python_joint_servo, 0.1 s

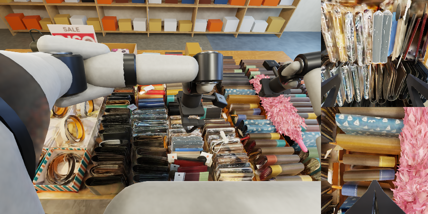R joints -15 37 9 -105 25 83 -17, 568 -377 171, 46 2 -89, 5 -100 0, 0. L joints -64 17 -73 -110 14 86 -49, 409 -37 193, 0 0 -100, -100 -6 0, 89. Torso joints 658. Base. Camera 64 62 625, 68 -1 -73, 0 -100 1
right.servo_j([-0.254, 0.644, 0.162, -1.828, 0.438, 1.452, -0.292])
right.gripper.move(0.000)
left.servo_j([-1.109, 0.291, -1.274, -1.920, 0.237, 1.496, -0.849])
left.gripper.move(0.089)
torso.move(0.658)
base.move(0.000, 0.000, 0.000)

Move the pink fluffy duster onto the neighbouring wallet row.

right.servo_j([-0.254, 0.647, 0.165, -1.828, 0.438, 1.453, -0.298])
right.gripper.move(0.040)
base.move(0.000, 0.000, 0.001)
